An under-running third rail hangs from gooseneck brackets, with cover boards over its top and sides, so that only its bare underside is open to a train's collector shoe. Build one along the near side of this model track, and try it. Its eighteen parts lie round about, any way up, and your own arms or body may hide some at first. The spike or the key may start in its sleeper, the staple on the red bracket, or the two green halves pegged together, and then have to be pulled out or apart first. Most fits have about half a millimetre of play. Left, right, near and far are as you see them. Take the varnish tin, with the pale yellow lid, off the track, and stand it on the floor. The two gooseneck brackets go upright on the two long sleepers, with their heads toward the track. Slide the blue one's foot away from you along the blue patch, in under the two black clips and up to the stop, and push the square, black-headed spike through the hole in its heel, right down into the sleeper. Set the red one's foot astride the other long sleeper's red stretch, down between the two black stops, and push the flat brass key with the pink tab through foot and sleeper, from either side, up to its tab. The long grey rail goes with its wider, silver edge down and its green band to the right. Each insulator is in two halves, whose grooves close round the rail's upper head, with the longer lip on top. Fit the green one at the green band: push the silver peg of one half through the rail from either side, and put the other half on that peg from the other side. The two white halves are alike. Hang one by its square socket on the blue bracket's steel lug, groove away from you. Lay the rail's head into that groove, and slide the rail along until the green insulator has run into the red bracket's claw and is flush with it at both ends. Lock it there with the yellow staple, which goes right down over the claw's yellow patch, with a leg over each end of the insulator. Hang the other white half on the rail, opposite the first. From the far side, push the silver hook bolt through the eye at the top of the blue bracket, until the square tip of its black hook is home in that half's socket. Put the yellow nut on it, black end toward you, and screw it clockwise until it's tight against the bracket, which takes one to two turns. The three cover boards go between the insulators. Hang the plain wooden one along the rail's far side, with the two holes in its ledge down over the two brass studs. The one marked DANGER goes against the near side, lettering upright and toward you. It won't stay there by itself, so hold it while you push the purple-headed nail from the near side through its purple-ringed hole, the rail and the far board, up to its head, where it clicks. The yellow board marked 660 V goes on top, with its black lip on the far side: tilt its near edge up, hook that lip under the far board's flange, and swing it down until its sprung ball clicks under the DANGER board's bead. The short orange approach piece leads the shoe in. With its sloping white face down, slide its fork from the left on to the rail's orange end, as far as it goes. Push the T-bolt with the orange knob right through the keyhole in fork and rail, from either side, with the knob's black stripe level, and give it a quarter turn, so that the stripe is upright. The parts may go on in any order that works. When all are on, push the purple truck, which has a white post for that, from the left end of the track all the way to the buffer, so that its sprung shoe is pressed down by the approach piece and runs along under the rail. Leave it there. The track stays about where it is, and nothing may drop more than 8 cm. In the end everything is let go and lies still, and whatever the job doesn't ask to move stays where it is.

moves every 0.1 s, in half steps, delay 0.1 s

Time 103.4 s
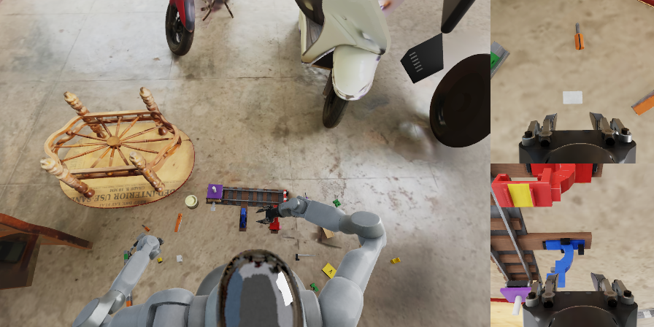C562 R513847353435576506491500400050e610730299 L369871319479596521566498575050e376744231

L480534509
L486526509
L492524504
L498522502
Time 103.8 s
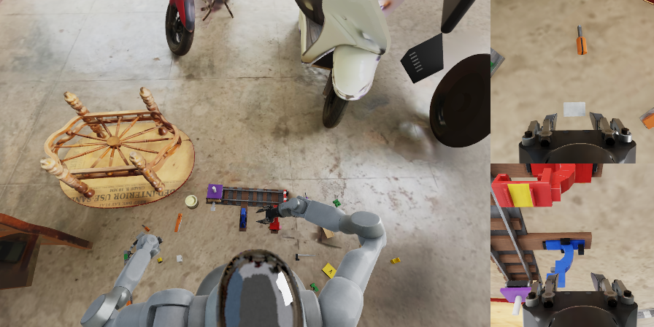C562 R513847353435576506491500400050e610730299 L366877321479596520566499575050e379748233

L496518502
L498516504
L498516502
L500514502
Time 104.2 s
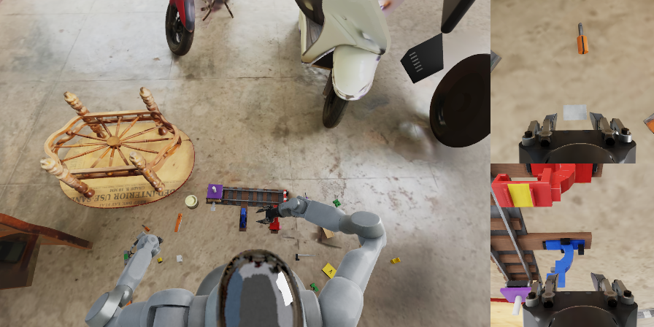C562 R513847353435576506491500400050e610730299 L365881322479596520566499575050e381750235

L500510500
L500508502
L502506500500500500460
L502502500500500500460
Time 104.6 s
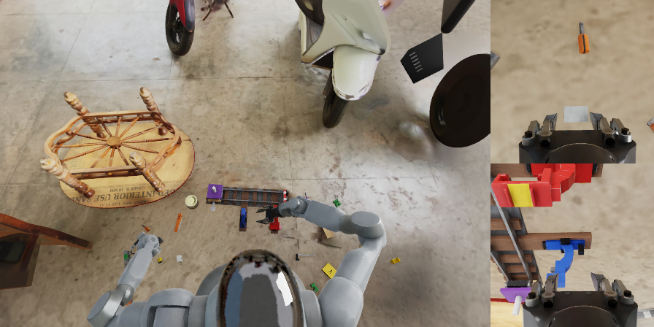C562 R513847353435576506491500400050e610730299 L365882322479596520566499575039e382751236

L502502500500502500461
L502502502500502500468
L504502500500500500467
L504502500500500500467
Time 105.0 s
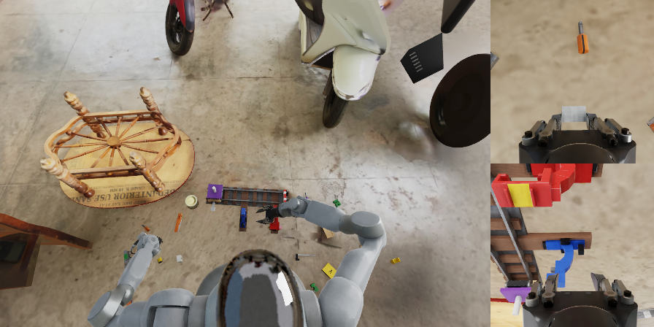C562 R513847353435576506491500400050e611730299 L365882322479595521566499575034e381750235

L504502500
hold
L504502498
L504502498
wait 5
R502500498492506504500 L506470502
R502500496486512509500 L510442501498502498490
R506502498485514511500 L505420514
R506500500488510507500 L501442516
R506500502488510507500 L523456519498506500490
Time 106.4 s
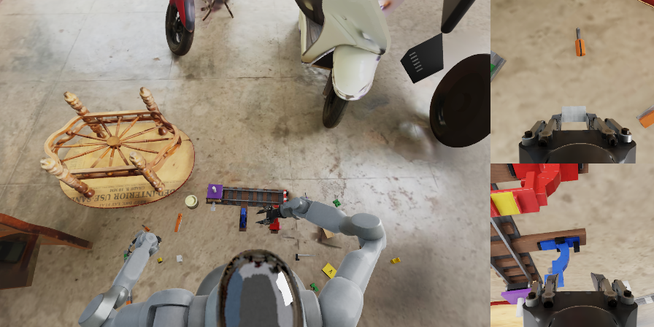C562 R514848351431573503484490402050e611732298 L367871322480596520567499574034e377746234

R502498498485512511500 L539454522496510500490
R506502498485514511500 L548444536498512498490
R506502502490510507500 L529460524498508500490
R504500502490510507500 L536474528500508500490
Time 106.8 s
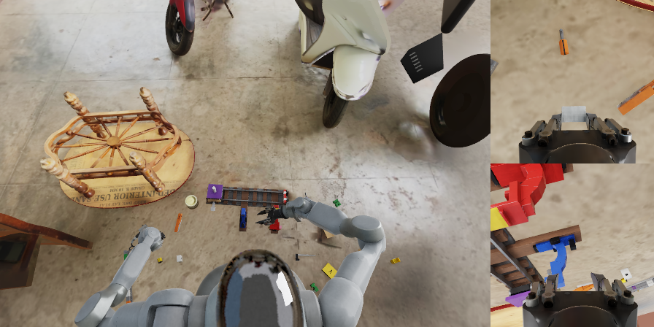C562 R515848350427568502477479405050e611734296 L375863326481597517572501570034e376744235

R502498500484514509500 L550480531500512498490
R506502496482514509500 L566478541500514496490
R506502500490510507500 L542482530500510500490
R506500500490510507500 L544484532500510500490e501502528
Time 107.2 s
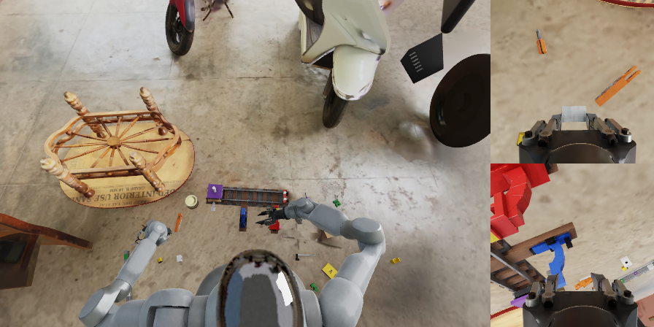C562 R515849349423564502471468410050e612736294 L386860331484597518577501564034e378746239

R504498498484514509500 L552486533500512498490e502502534
R506502498482514509500 L562484541500516498490
R506502500488510507500 L539488526500510500490
R504502502488510507500 L544490528502510498490
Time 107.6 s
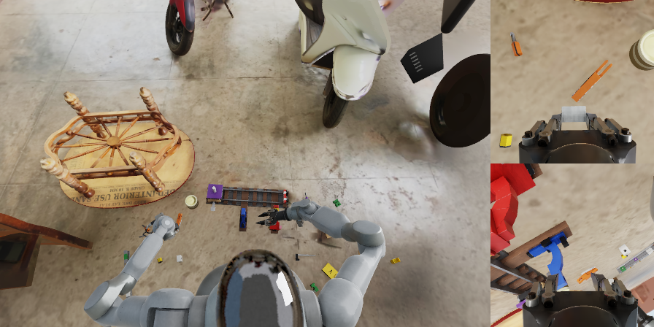C562 R516849348420560502466458416050e612739292 L397858337487597518582500557034e379748245

R502500500484514509500 L548488534500512498490e508504534
R506502498484514509500 L564486541500514498490e510506544
R504500496490510507500 L540488528500510500490
R506502500488510507500 L541492526500510498490
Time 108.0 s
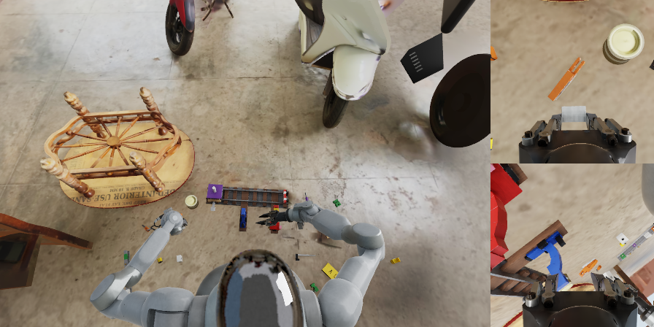C562 R517849347417555503462448424050e612741290 L408857343490598519587500549034e382750251

R504500498484514509500 L550490531500512498490
R504502498483516511500 L564488541502514498490e514504545
R502500498488510507500 L540492528502510500490e502490540
R506502500490510505500 L536492528500510500490
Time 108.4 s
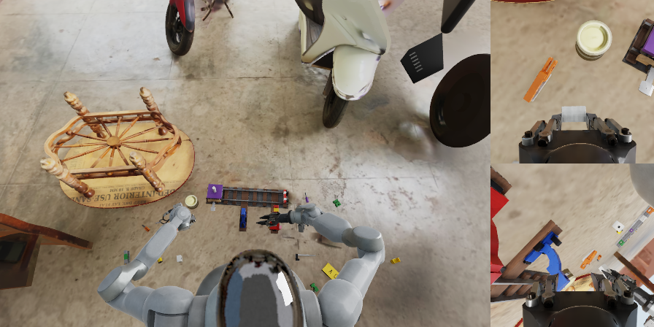C562 R517850346414550505460438433050e613743288 L419855348493598520591498541034e385753257

R502498502486514509500 L546492532500512500490
R506502496483514511500 L562488541502514496490
R504502498488510507500 L539492526500510498490e506490540
R504502500488510507500 L534492528500508500490e504484546
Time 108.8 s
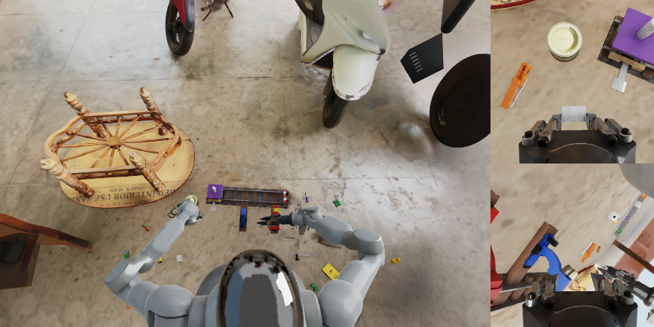C562 R518850345412546508458429443050e613745286 L431854354497598520594496533034e389754265

R502498498484512509500 L542492534500512500490
R506502496482514509500 L560492539500514498490
R504500500490510507500 L539494526500510500490
R506502500490510507500 L535494526502508500490e510484544
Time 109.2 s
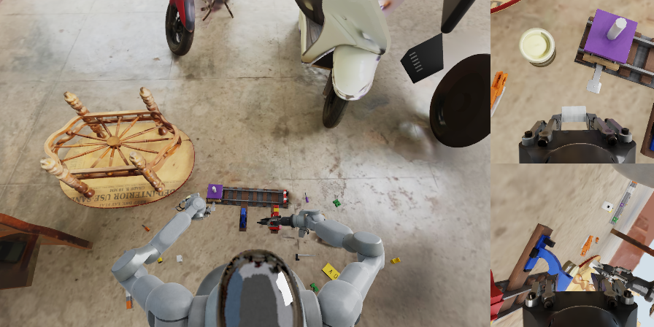C562 R519850344410542511458422454050e613747284 L442853359500598520597496525034e392753273

R504500500484514509500 L546494532500512500490e515478555
R506502496482516509500 L558492539500514500490
R504500498488510505500 L538494528502508500490
R504500498488510507500 L535498524502508500490e516484539
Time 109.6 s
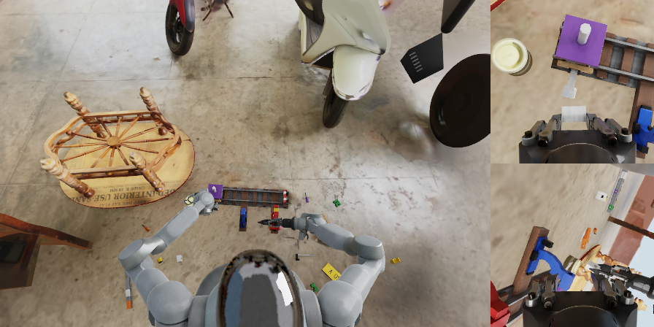C562 R520851343409539515459415466050e614749281 L453852365502598520598495517034e397752282

R502496498486514509500e503514478 L546498532500512500490e523480551
R504502492482514509500 L562492539500514498490
R502498500488510507500 L539496526500508498490
R502498502490510507500 L535500524502508500490
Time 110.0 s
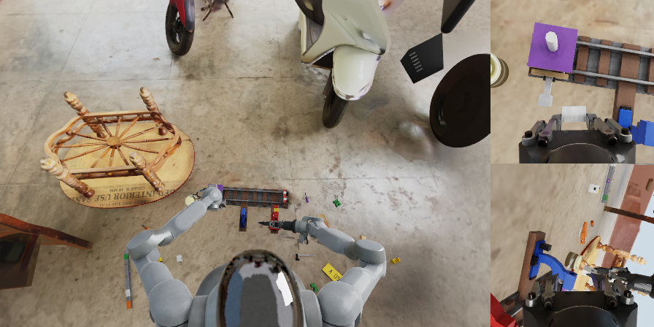C562 R520850342408535519461410478050e615750277 L464852370505598519599493508034e403750291

R504498500484514509500 L546500530502512502490e531476548
R504502494482514509500 L568498534502514498490e541470560
R502498496488510507500 L536496530502508502490
R502498496488510507500 L531506522502506502490
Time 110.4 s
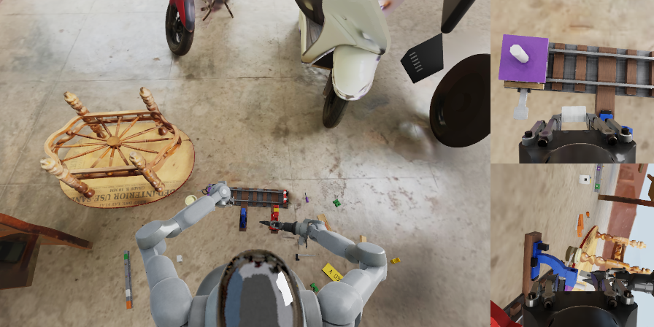C562 R520850341408532524465407490050e616751275 L475852375507598520600493500034e410748299

R502500498484514507500 L549510521504510502490
R504500496482514509500 L565510525504512500490e550480543
R502498496488508507500 L543506520502508500490e534470542
R502500496488510505500 L523520511506502506490
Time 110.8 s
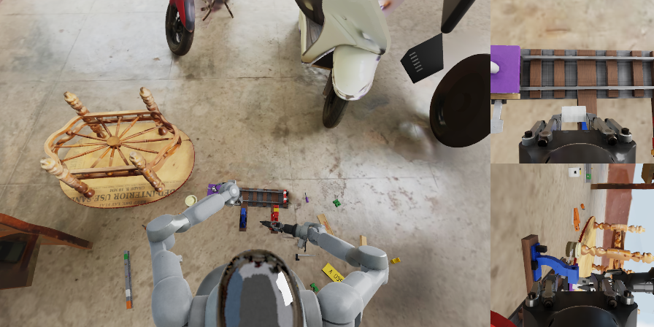C562 R521851340409530528469405503050e617752272 L487854378509597521599493492034e419748304

R502498498484514507500 L530540496510500507490
R502498492482516509500 L549552479508502506490
R502498496488510507500 L529532486e529502511
R502498494484512509500 L511524479504500504490e508498506
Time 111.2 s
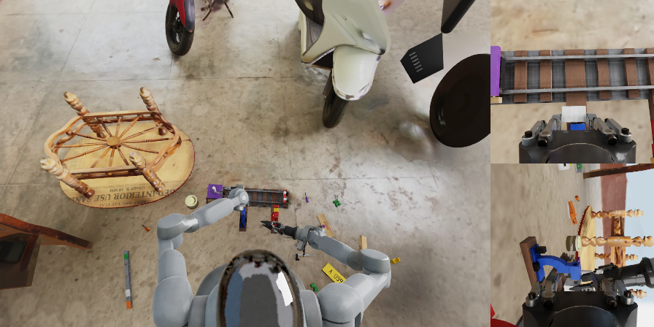C562 R521851338410529533475405516050e618752269 L495863374506596526600496491034e425749305

R506498498477520511500 L505522472508500506490
R502500492484512507500 L512520467
R502498494484514507500 L507508484
R504498498476522509500 L496494508
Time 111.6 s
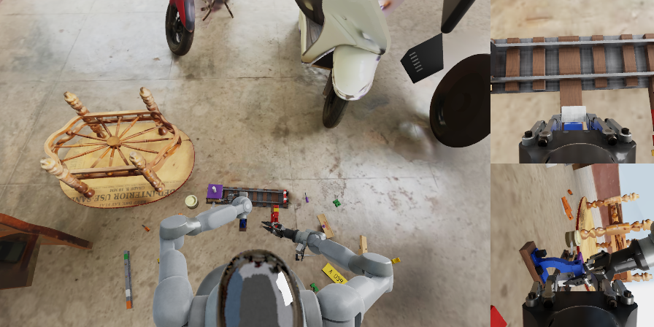C562 R522850338413529540483406531050e620753265 L496866370504596529600499490034e426750305

R505500490473524511500 L496494508
R506496492473524511500 L494494508
R506496494472524509500e514498463 L494496508e499486512
R504496492472524509500e512500463 L494496508e499484512
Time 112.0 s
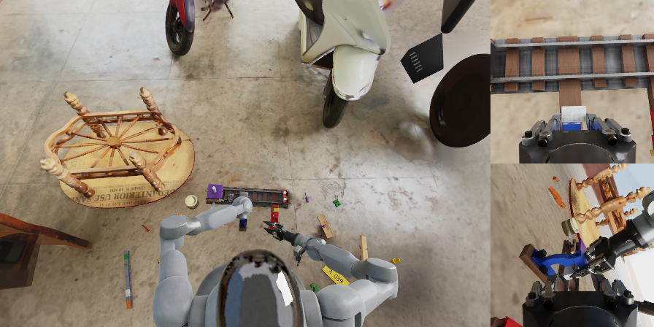C562 R523851335419533549497415552050e622752260 L497866370504596529600498491034e426750305

R504494496474526509500 L494496508
R504494498474526509500 L496498506
R504496492472526509500 L496496506
R504498492472526509500 L496496506
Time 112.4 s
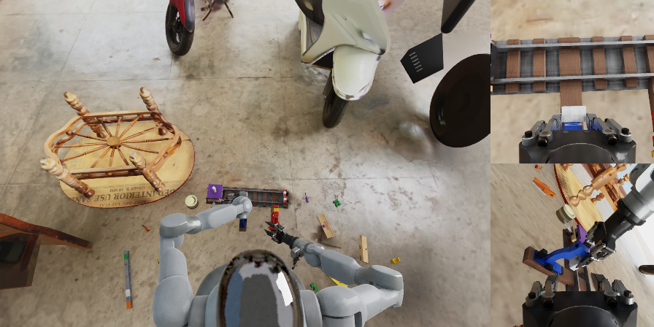C562 R524850334427538557514427567050e624751254 L496866370504596529600499491034e426749306

R502496492474524509500 L496496506
R502496492474524507500 L496496506
R504496494472526507500 L496496506
R502496494472526507500 L498498504e500488508
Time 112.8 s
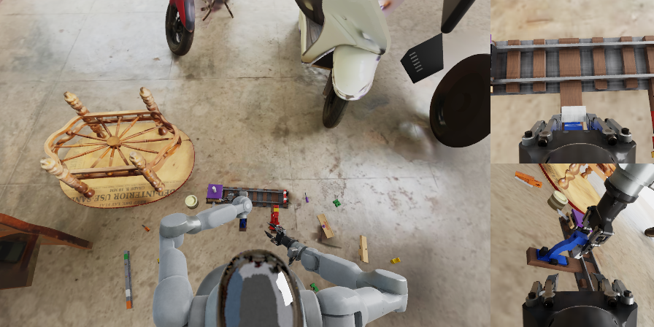C562 R525850333437547562532443576050e626750251 L496865371504596529600499491034e426748306

R502496492474526507500 Le501488510
R502496492474526507500
R502496492472524507500
R502494496472524507500
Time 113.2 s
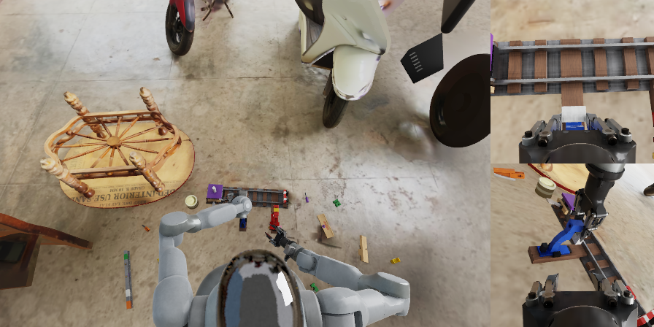C562 R525850331446557562549461578050e626750248 L496865371504596529600499491034e426747307

R504494496474526507500e495510478
R502496494474526507500e493514478
R498496494472526507500
R498492500474526507500
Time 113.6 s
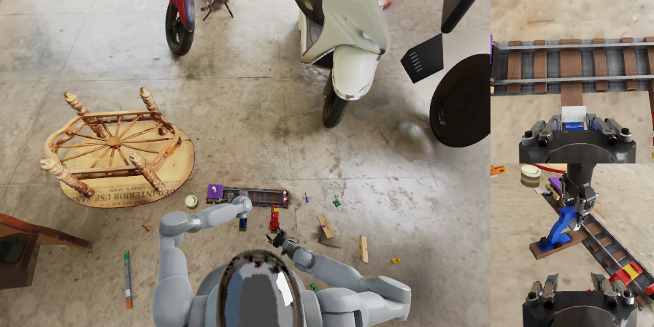C562 R527850329456568559565479573050e626751245 L496865371504596529600499491034e426747307

R498494498474526507500
R500496496474526507500
R500494496474526505500
R500494496474526505500
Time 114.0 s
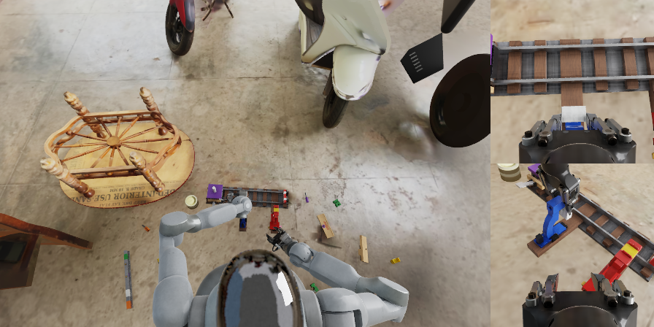C562 R528850328464578552579495561050e624754244 L496865371504596529600499491034e426747307

R494492500486514505500
R494494504e501498510 Le500492506
Re505494510 Le500492506
hold
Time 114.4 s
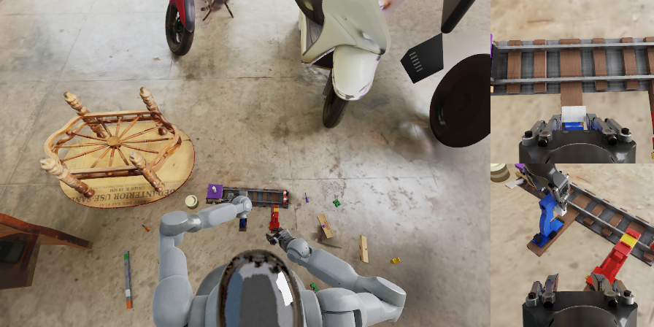C562 R527849329466580549583500556050e622756245 L496865371504596529600499491034e426746308

hold
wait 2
L500500496
L500500492
L499500490
